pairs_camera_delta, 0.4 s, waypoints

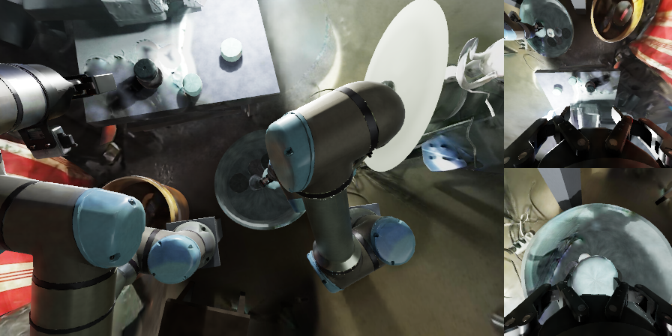R 92 32 1074, 0 18 98, -80 58 -11, 81. L -309 -155 489, -7 -38 92, -99 13 -2, 87. Camera 1369, 0 -12 -99

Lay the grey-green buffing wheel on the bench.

R: position x=-49 y=-76 z=-154 rotation rx=+2.3 ry=+0.8 rz=+4.3 grip=-40 | L: grip=+1
